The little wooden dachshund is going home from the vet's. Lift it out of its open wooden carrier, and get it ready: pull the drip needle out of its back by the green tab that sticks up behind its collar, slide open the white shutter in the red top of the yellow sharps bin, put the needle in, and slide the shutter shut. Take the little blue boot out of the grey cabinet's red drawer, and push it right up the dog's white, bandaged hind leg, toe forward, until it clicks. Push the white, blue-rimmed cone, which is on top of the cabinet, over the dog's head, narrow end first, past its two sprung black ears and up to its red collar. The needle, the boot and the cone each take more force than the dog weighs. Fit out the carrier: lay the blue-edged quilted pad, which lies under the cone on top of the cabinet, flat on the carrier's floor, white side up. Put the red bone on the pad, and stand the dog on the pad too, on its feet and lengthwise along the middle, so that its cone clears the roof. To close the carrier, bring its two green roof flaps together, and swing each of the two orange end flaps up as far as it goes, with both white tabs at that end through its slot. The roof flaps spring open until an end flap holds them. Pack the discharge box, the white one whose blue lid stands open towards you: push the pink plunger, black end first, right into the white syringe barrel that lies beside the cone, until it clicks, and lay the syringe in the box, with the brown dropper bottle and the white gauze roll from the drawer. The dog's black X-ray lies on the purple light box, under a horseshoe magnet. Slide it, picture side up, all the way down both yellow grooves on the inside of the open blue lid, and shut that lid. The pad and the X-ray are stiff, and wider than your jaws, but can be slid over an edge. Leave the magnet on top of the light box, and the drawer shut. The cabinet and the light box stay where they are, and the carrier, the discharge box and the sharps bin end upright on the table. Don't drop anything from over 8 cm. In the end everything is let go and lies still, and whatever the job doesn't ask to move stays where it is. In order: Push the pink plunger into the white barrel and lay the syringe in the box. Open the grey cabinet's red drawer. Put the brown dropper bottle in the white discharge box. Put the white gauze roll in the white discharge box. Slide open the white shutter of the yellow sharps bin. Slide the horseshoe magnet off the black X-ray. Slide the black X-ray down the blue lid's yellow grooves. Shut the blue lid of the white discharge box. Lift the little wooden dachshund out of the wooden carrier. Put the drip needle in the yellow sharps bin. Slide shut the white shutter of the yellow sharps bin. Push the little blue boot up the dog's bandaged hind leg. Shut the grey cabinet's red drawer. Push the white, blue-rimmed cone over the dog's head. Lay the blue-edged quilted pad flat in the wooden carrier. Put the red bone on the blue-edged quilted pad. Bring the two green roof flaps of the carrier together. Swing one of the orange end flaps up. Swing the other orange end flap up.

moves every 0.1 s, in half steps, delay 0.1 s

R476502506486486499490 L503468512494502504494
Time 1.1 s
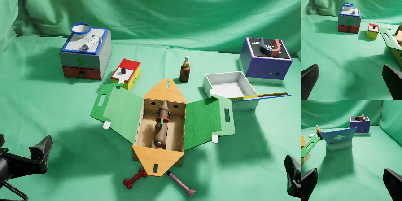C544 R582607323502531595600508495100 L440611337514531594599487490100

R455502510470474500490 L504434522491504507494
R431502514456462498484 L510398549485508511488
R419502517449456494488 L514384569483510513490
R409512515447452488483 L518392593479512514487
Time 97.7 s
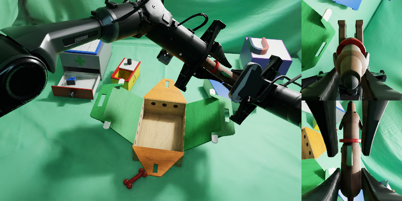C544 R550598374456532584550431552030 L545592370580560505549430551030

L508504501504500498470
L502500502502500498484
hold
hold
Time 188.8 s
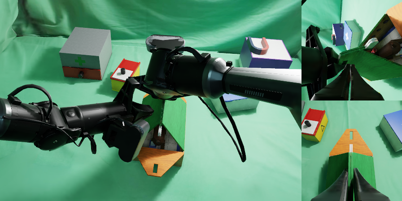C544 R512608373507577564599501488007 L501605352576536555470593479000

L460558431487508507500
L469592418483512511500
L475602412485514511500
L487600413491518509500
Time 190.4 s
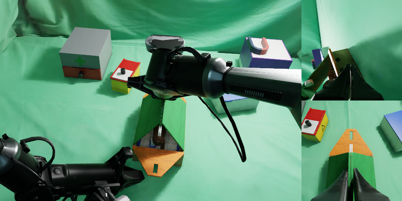C544 R511608373507577564599501488007 L499632328579550535454586479000

hold
hold
L512504505
L525508512
L525490514500496498500
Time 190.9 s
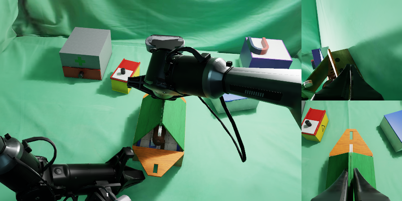C544 R511608373507577564599501488007 L500633329579551535454586479000

L519468512502494494500
L509452515504490494500
L502444520504486494500
L499442534503484492500
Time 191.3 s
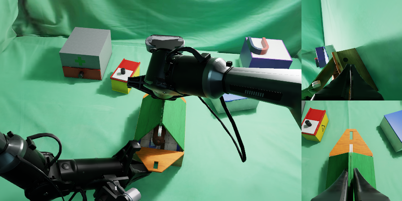C544 R511608373507577564599501488007 L503626331579547540458588479000

L498446544503482492500
L496460554505482492500
L493472563505480492500
L491488559505482492500
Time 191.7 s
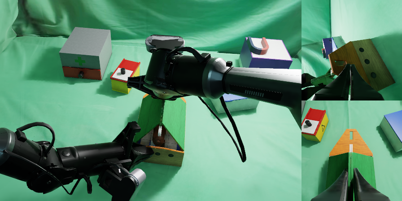C544 R511608373507577564599501488007 L503619339577542548465591478000

L492496551503486492500
L495500543504490494500
L501500536502494496500
L502498522
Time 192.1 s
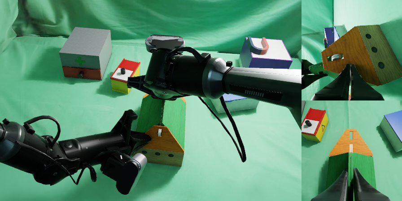C544 R511608373507577564599501488007 L502620346574539555469592477000

L503498512
L500496498
L497494490
L497494492
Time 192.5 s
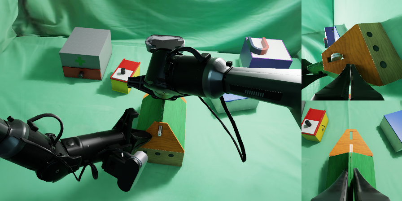C544 R511608373507577564599501488007 L502620347575539554469592477000

L498496494
L496498494
L496500494
L496500496
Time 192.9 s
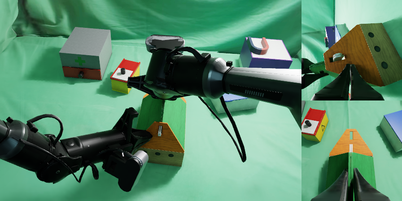C544 R511608373507577564599501488007 L502619347574538555470593477000

L496500496
L498498496
hold
hold
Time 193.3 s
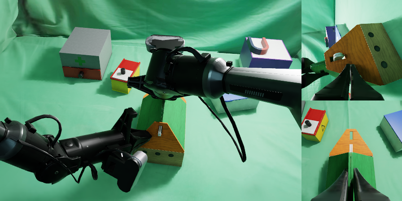C544 R511608373507577564599501488007 L502619346575537555470593478000

hold
hold
hold
hold
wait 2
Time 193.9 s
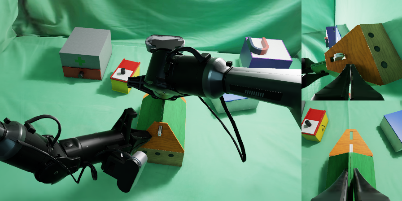C544 R511608373507577564599501488007 L502619346575538555470593477000

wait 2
R498500500500500500524
R500500500500500500524
R500500500500500500517
R498496502
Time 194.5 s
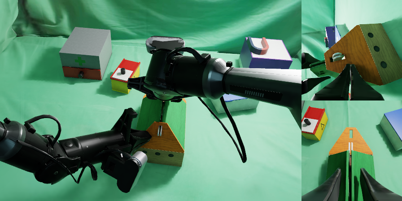C544 R512608372507577563599501488029 L502619346574538555470592477000

R498494504
R498494504
R498494504
R498472496
R497448490
R498436500487494511507
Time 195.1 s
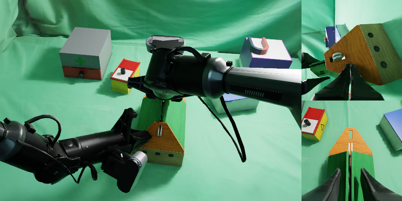C544 R512606372507577563599501487029 L502619346574538555470592477000

R495432510474488522507
R494446529465476533512
R499462540463468539509
R504484550468460547514
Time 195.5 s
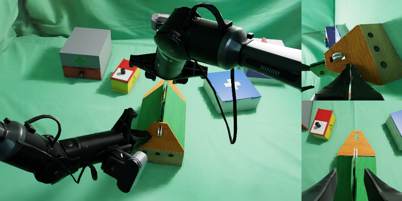C544 R511597376490587549599514495044 L502619346574538555470592477000

R503502558472456552510
R514530569478460554513
R524546576482466556509
R535564581490478555511
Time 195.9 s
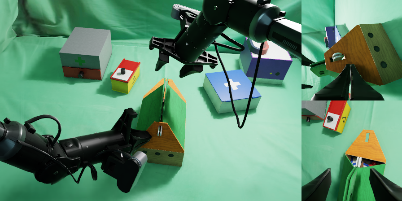C544 R516602385457586527590542509061 L502619346574538555470592477000

R543572583494486555507
R529578580503492556511
R514584575507494560508
R487566557512494549508
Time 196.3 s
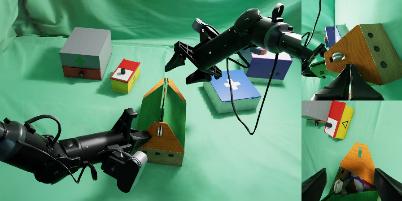C544 R522616398431569520572568512075 L502619346574538555470592477000

R467546541515494539500
R472518524512496523500
R481500514509498513500
R491494509506502505500
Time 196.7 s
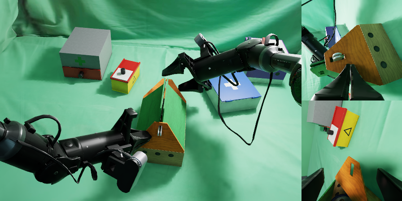C544 R519623402420557521560578517079 L502619346574538555470592477000

R495490508506502502500
R497492508
R496492506
R496492504
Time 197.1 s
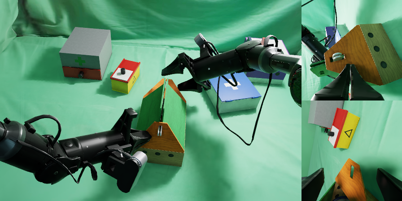C544 R519623403420556522560578518079 L502619346574538555470592477000

R496494504
R498494502
R498494502
R500496502
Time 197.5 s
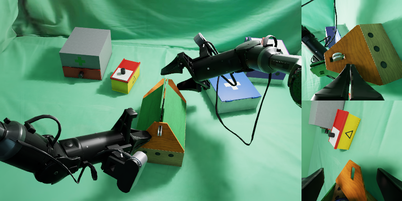C544 R518623403420555523560578518079 L502619346574538555470592477000

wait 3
R488498495
R475498488
R469500484
R466506481
R479490484498498496500
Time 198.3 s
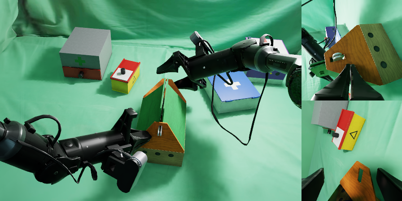C544 R514621402420555524559578520079 L502619346574538555470592477000

R489470487499496492500
R497454482501494488500
R494446476503492486500
R493448464503490486500
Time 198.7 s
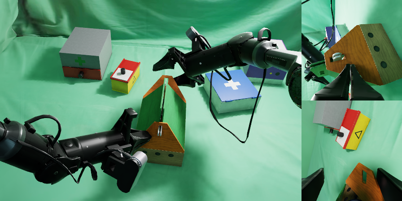C544 R512615401423559524563574522079 L502619346574538555470592477000

R490456455501490486500
R490464447501488486500
R491474441499488484500
R491488435497490484500
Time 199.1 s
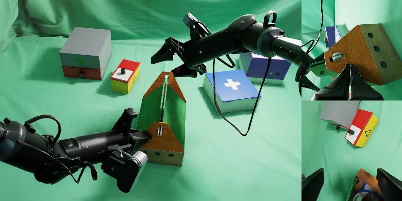C544 R511606395426563524567569528079 L502619346574538555470592477000

R493496434497490486500
R493504440497492488500
R494510446497494488500
R496514452497496490500
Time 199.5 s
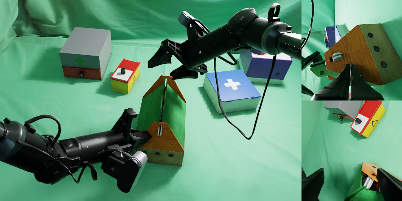C544 R509603386428567520569565532079 L502619346574538555470592477000

R499516460497498492500
R500516476
R503514488
R504512500
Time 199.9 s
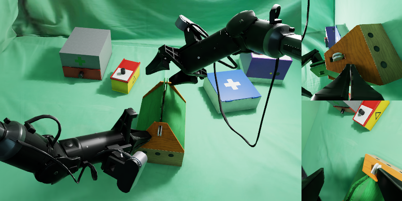C544 R508603382430568520570563532079 L502619346574538555470592477000

R505510508
R505510508
R504512504
R506518500
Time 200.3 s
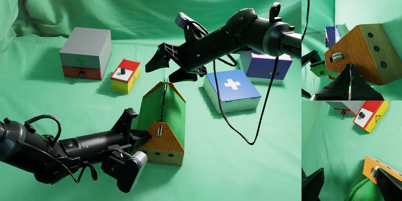C544 R508602383430568521570563533079 L502619346574538555470592477000

R506520498494498496500
R506518498496498496500
R506518498
R506514498
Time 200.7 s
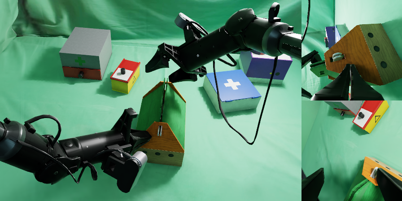C544 R508603384430568520571563533079 L502619346574538555470592477000

R504510498
R502506498
hold
hold
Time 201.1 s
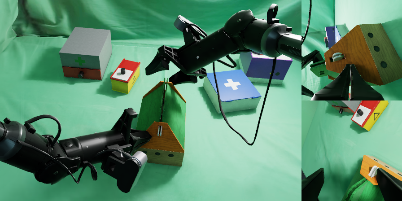C544 R508605383430569519571562533079 L502619346574538555470592477000

hold
R511494509 L495500488500500500514
R521486516 L492498477500500500506
R545480510509502493500 L472490478500500500512
R566478501519502486500 L457480485500500500508
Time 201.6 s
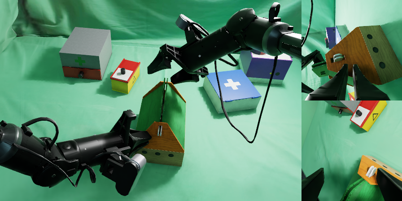C544 R511604384431570519572562533079 L501618343575537555470593478009

R595474482532502473492 L445476490500500500521
R616468473545500466492 L441476491498502502516
R632464471553502462491 L445480490498502502518
R636462473557502459495 L451484490496502504511
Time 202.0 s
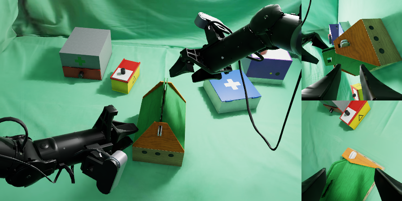C544 R528600379442575531579543543070 L491612343575536556471593478034

R634464473555502459493 L471494492496502502506
R630464473555502459495 L486502495
R609470479545502466494 L494504498
R587474487538500471500 L496504500
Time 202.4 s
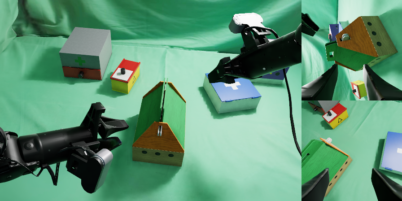C544 R549595373458575551585513551062 L488611342575537554470593478039

R552482496525500482500
R526488502515502491500
R510490503508502497500
R506492505506502498500
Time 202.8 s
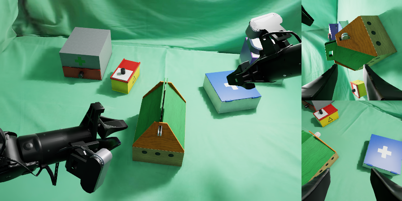C544 R554594372462573557585503552060 L488612342575537555470593477039

R506492505506502498500
R506492504506502500500
R504492504
R502494502
